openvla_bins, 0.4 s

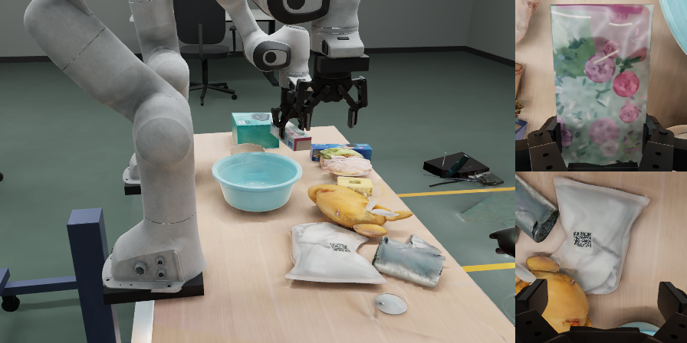R 148 -95 1003, 1 90 43, -99 7 -12, 85. L 108 -122 1555, -1 91 41, -93 14 -34, 51. Camera 658, 1 -91 -41

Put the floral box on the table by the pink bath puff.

128 128 128 128 128 128 255 129 162 146 129 127 128 33
